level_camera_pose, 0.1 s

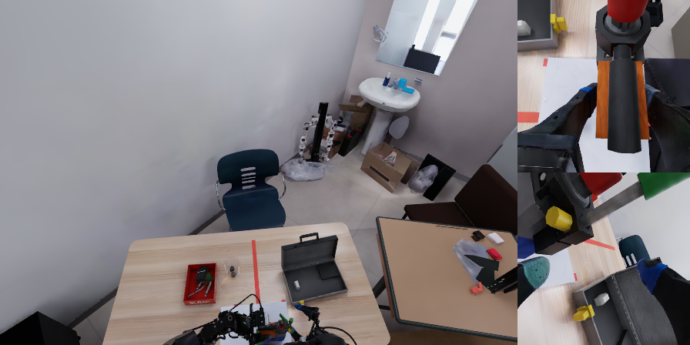R 126 1128 309, -77 16 61, 25 -81 53, 92. L 30 1142 267, 78 62 2, 7 -5 -100, 38. Camera 1256, -1 71 70, 100 1 0
R532782327423516561525419553092 L508785317578562502507495400038

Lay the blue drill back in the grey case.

R532782327423516562526419553094 L504781323574567501515485402020
